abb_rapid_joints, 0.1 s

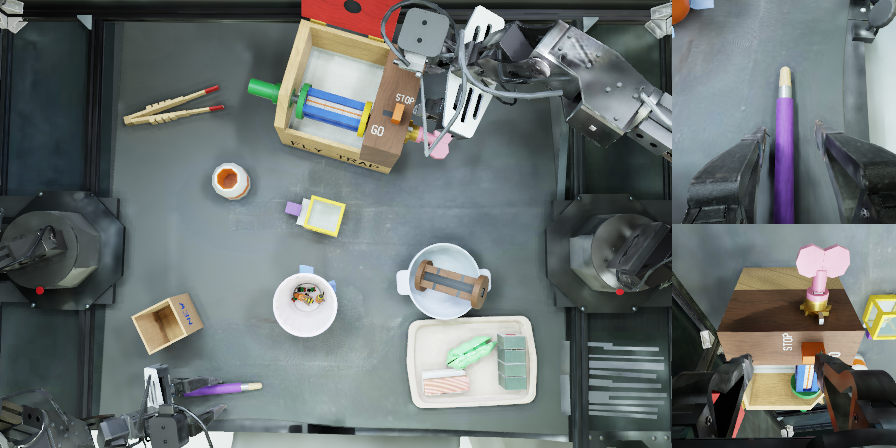R joints -38 -7 13 10 61 -23, 220 -125 222, 13 40 -91, -96 29 -1, 51. L joints -69 16 43 74 51 -138, -246 198 26, 14 -76 -63, -99 -17 -2, 35. Camera -8 -1 910, 6 0 -100, 1 -100 0
T_ROB_R: MoveAbsJ [-38.2,-7.2,12.6,10.2,60.7,-23.2], vmax, fine, tool0;
T_ROB_R: g_MoveTo 51.4;
T_ROB_L: MoveAbsJ [-68.6,15.5,42.6,73.7,51.5,-137.5], vmax, fine, tool0;
T_ROB_L: g_MoveTo 35.2;

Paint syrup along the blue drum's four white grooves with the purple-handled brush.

T_ROB_R: g_MoveTo 52.0;
T_ROB_L: MoveAbsJ [-68.0,16.8,43.3,74.8,51.0,-139.6], vmax, fine, tool0;
T_ROB_L: g_MoveTo 35.9;
